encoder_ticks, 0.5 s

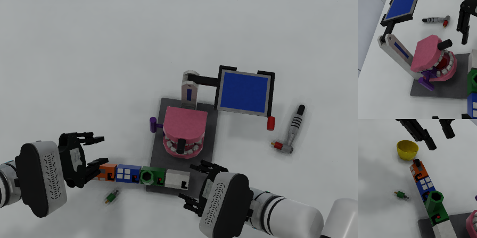R joints 23 95 -143 -106 28 39 -7, 300 -4 91, 38 57 -73, 92 -33 21, 42. L joints -21 -60 150 105 -63 -6 41, 340 158 138, 47 -55 -69, -87 -19 -45, 26. Camera 91 13 1029, 33 1 -94, 3 -100 0
2305,3128,425,846,2370,2496,1972,42,1807,1370,3752,3246,1334,1978,2517,26

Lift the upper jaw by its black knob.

2317,3170,504,804,2412,2638,2171,43,1622,1343,3990,3123,1263,2226,2252,26
